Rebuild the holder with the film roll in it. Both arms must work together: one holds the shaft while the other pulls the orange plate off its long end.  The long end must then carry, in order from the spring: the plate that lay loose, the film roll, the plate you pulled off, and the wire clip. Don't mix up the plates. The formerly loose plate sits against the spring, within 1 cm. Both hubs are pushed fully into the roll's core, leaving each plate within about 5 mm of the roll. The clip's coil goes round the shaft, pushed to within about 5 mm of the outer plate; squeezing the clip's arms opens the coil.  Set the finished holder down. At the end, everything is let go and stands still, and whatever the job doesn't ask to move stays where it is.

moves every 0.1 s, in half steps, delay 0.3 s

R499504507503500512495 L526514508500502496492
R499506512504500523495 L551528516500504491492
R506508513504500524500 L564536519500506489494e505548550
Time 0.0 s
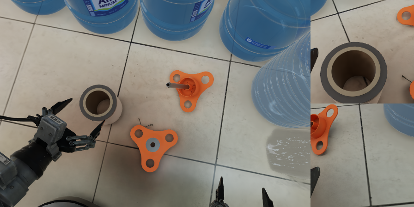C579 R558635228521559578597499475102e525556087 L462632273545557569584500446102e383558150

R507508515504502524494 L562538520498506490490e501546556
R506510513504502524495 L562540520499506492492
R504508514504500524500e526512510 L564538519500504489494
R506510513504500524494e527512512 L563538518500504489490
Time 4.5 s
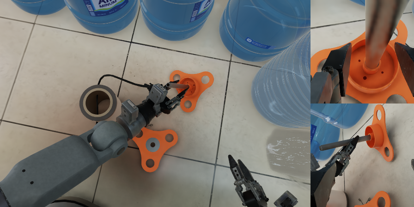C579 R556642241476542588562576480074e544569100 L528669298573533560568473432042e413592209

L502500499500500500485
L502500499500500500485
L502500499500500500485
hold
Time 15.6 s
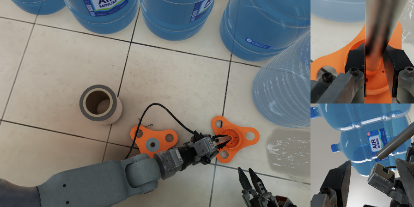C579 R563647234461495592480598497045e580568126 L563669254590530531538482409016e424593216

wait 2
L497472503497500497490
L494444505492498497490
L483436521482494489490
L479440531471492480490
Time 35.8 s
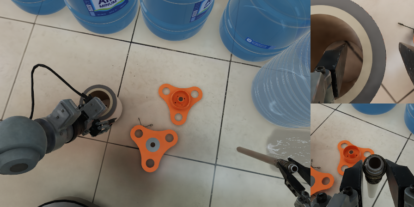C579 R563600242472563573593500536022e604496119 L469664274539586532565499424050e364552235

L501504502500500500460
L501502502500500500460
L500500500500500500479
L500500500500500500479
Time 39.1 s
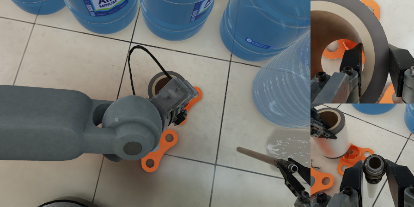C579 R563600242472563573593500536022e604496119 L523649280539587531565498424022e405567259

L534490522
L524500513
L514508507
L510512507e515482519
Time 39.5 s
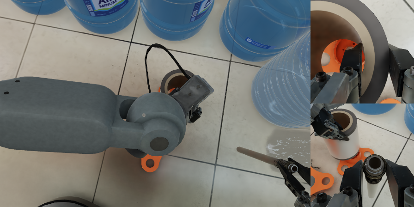C579 R563600242472563573593500536022e604496119 L532649282538587531565499424022e416566264

L510510507e517478523
L510504508
L511504510
L511506506
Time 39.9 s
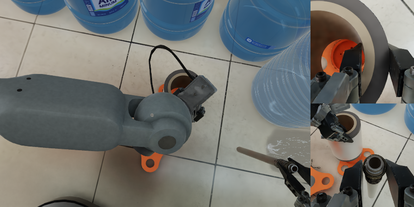C579 R563600242472563573593500536022e604496119 L534652282538587531565499424022e419565266

L509502505e512488512
L506498504e508488512
L507490506
L510488507
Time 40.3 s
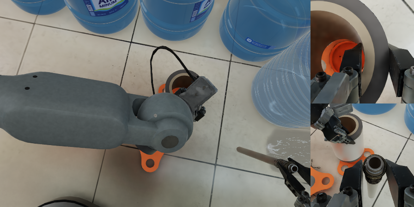C579 R563600242472563573593500536022e604496119 L535655282538587532565499424022e421564267

L510490507
L510490507
L507492506
L503494503
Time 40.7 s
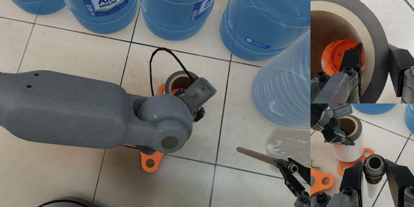C579 R563600242472563573593500536022e604496119 L535655282538587531565499424022e422563268

L503496501
hold
hold
hold
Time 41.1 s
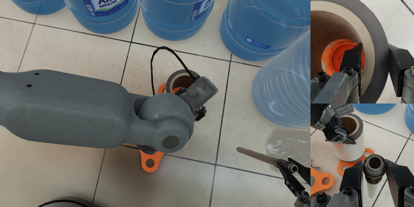C579 R563600242472563573593500536022e604496119 L536654283539587532565499424022e422563269

L503500497
L503500492
L503504492
L499508494
L498514495
L496520495e507494506
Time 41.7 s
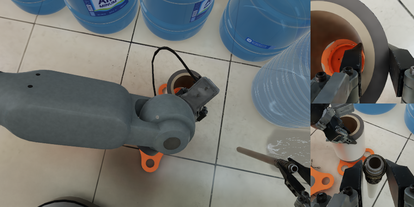C579 R563600242472563573593500536022e604496119 L537654283539586532565499424022e422563268

L495526494e509494505
L495526498
L496528502
L497528499
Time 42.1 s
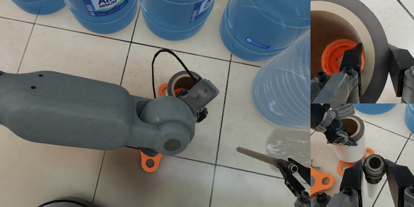C579 R563600242472563573593500536022e604496119 L537655282539586532565499424022e423563269

L495528494
L493526494
L494524496
L494522496
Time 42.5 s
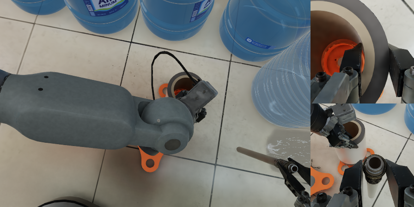C579 R563600242472563573593500536022e604496119 L537659283539586533565499424022e425563269

L496522495
L496518495
L495514494
L495510494
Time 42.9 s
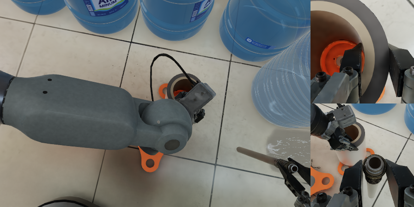C579 R563600242472563573593500536022e604496119 L537662283539586533565499424022e425564268

L495508494
L496506495
L496506495
L497506497
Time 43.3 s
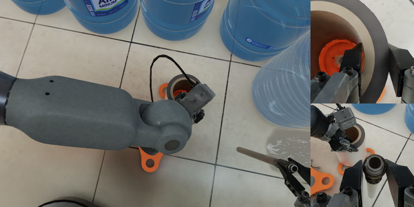C579 R563600242472563573593500536022e604496119 L537664282539586533565499424022e426564267

L497504497
L497504499
L497504499
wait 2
L497502499500500500519
L499502498500500500519
L499502498498500501517
L497502499498500501505
hold
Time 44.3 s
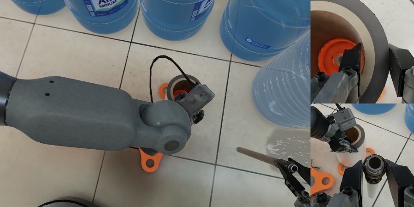C579 R563600242472563573593500536022e604496119 L537664282539586532565499424023e426564267

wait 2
L497454499
L497410499
L487420482498506501506
L468460458495514504506
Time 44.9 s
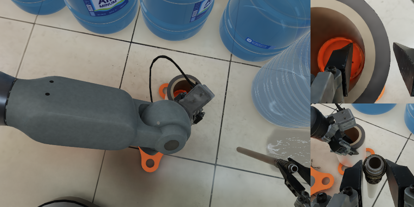C579 R563600242472563573593500536022e604496119 L536664282538587532565499424039e425564268

L448490449495514509500
L448498449495514509508
L452502447495514509507e475474513
L446508448495514509505e479470516
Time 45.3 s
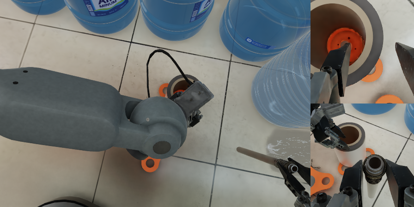C579 R563600242472563573593500536022e604496119 L532653278538588529562499422044e419560270

L450516452495514509514
L450528452494512507513
L451532454494512507509
L447540451495512509517e489490505
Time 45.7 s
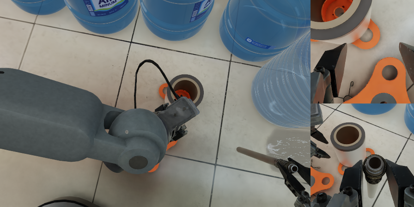C579 R563600242472563573593500536022e604496119 L520654268534592522554500416053e413555272

L453542453496510506515e496490506
L454542457496510506510
L451542461495510509516
L452544458495510509514
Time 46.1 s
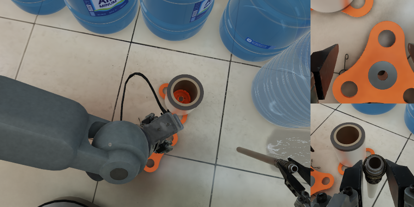C579 R563600242472563573593500536022e604496119 L510661259531594516547500412071e409554272

L454542462496510506510
L466530474498506505500e504496505
L478530486499502503507e514496507
L490530493501502502507
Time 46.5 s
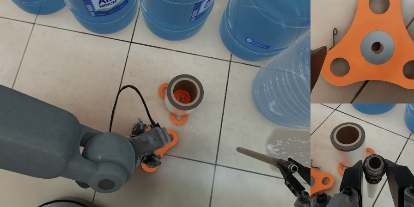C579 R563600242472563573593500536022e604496119 L503668252528595512542499409088e408554272

L489532494499502503505
L492526493
L491522495
L493520494501502502500
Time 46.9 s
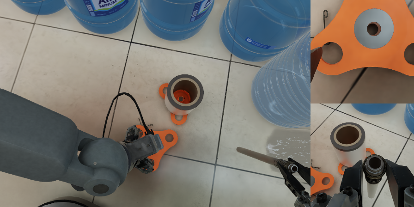C579 R563600242472563573593500536022e604496119 L498675248526596510539499408096e410554272

L495518494
L495516494
L493516494498502501500e511498504
L495514494e511498506
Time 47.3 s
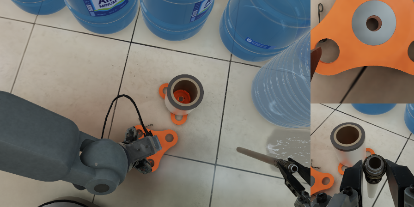C579 R563600242472563573593500536022e604496119 L497679247525596510538499408097e411556271

L498506501
hold
hold
hold
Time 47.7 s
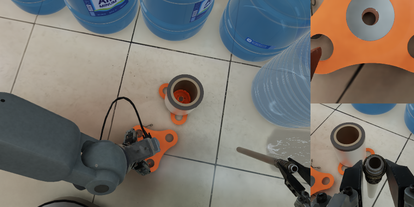C579 R563600242472563573593500536022e604496119 L495681246525596509537499407097e412556272

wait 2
L500510500
L500518500
L496520502
L495518498
L497516499
L498512496
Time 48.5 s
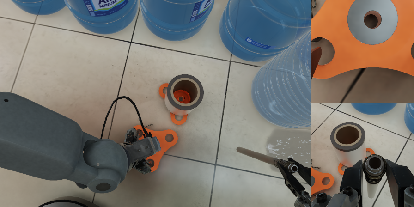C579 R563600242472563573593500536022e604496119 L496683246525596509537499407097e413557271

L498514496
L498516496
L497514497
L497508497500500500470
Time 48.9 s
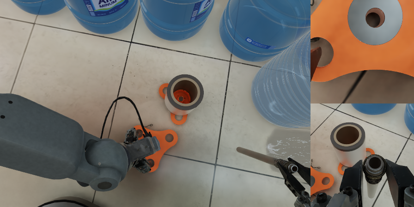C579 R563600242472563573593500536022e604496119 L496686247525596509537499407097e414557271

L498502496500500500470
L498502496500500500478
L498502496500500500481
L498502496500500500481
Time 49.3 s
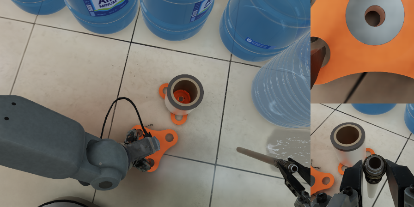C579 R563600242472563573593500536022e604496119 L496688247525596509537499407089e414558270

L498502496498500501481
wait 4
L499474498
L499446498
L505412502
L510394502
L511386500
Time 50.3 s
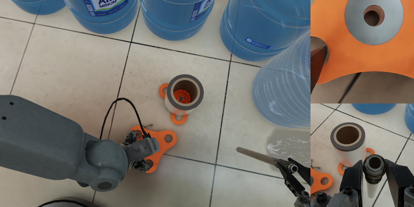C579 R563600242472563573593500536022e604496119 L495687246524597508537499407087e414558270

L513382499501498497490
L519382507
L524384513
L533416540
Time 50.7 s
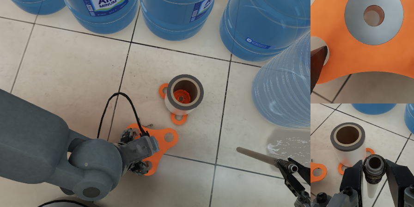C579 R563600242472563573593500536022e604496119 L494666246523597509538499408087e407549275

L543446555e523448531
L541464562501498497490e535448533
L540478570
L538490570503498501490
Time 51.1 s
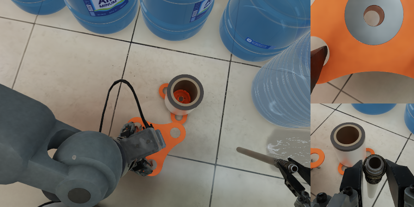C579 R563600242472563573593500536022e604496119 L497649248524597508538498408087e404542277

L541494571
L546492573e545460521
L542494573504496498490e550452523
L540494579
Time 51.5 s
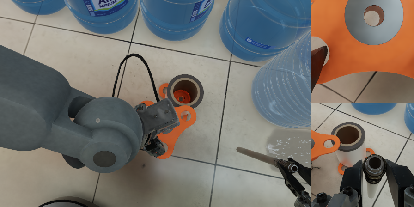C579 R563600242472563573593500536022e604496119 L504645260524597508539498408087e410534282

L537496571
L535496563
L533494553e543458513
L525494546e545452512
